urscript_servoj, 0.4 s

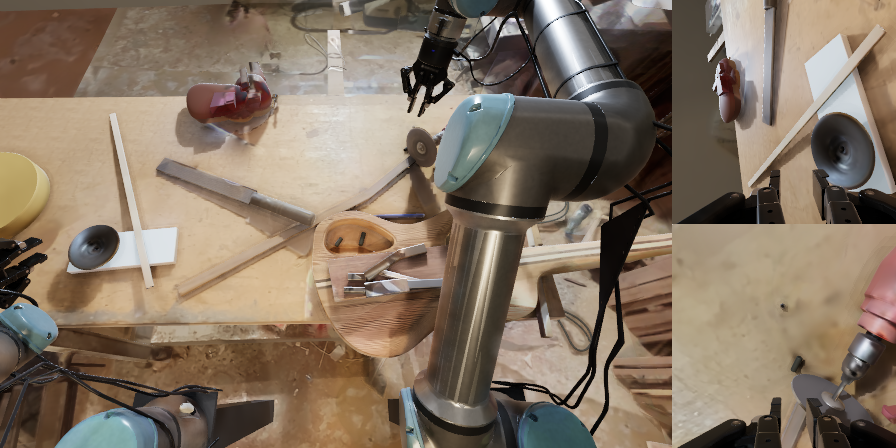R joints 83 -41 46 -73 -82 -156, 720 -222 121, -36 17 -92, -53 -85 5, 24. L joints 135 -91 149 -185 -134 -48, 320 552 166, 80 -18 -57, -56 13 -82, 30. Camera 77 1 757, 45 -2 -90, -1 -100 1
servoj([1.4563, -0.7122, 0.8040, -1.2760, -1.4359, -2.7156]) # right
rq_move(186) # right
servoj([2.3513, -1.5876, 2.5966, -3.2358, -2.3386, -0.8322]) # left
rq_move(168) # left

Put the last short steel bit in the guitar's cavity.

servoj([1.4166, -0.6238, 0.6614, -1.1640, -1.4117, -2.7381]) # right
rq_move(187) # right
